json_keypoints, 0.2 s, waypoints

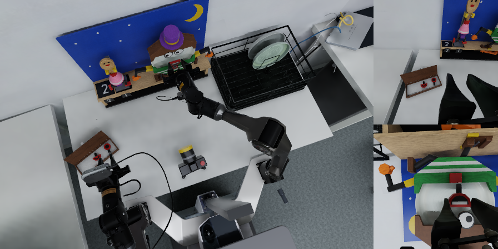R 492 -35 268, 93 3 -36, -2 100 4, 43. L 214 307 265, 89 4 -46, 4 -100 -1, 32. Camera 23 72 1080, 26 -8 -96, -32 -95 0
{"right": {"points": [380.3, -39.3, 311.0, 493.0, -66.5, 266.9, 491.5, -3.7, 269.2]}, "left": {"points": [107.5, 301.8, 319.3, 215.3, 280.9, 264.3, 213.2, 333.0, 265.0]}}

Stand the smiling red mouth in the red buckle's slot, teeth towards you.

{"right": {"points": [390.7, -40.5, 313.1, 503.5, -47.1, 271.5, 503.1, -27.1, 271.9]}, "left": {"points": [107.6, 301.8, 319.4, 215.4, 280.5, 264.4, 213.2, 333.5, 265.1]}}
